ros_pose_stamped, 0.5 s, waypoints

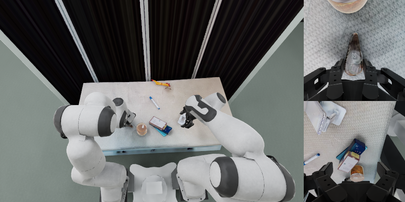R 322 -214 185, 3 49 -87, -100 7 0, 85. L 389 184 25, 0 0 -100, -85 53 0, 36. Camera -97 -4 1168, 51 -2 -86, -5 -100 -1
right_pose: {position: {x: 0.3222, y: -0.2143, z: 0.1851}, orientation: {x: -0.659, y: 0.708, z: 0.174, w: 0.186}}
right_gripper: {position: 0.0848}
left_pose: {position: {x: 0.3893, y: 0.1835, z: 0.0248}, orientation: {x: 0.483, y: -0.875, z: 0.001, w: 0.000}}
left_gripper: {position: 0.0358}

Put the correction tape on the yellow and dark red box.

right_pose: {position: {x: 0.3223, y: -0.2140, z: 0.1852}, orientation: {x: -0.658, y: 0.709, z: 0.175, w: 0.186}}
right_gripper: {position: 0.0850}
left_pose: {position: {x: 0.3860, y: 0.1788, z: 0.1064}, orientation: {x: 0.485, y: -0.875, z: 0.001, w: 0.001}}
left_gripper: {position: 0.0151}
